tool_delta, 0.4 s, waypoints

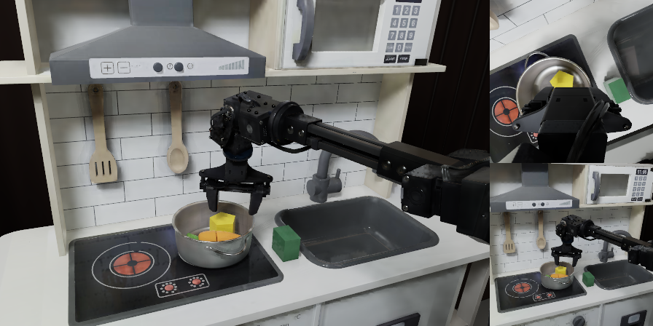R -5 272 515, -3 96 29, 100 4 -3, 44. Camera 351, 2 38 93, 100 -4 0

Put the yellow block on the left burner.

R495482500492509505501
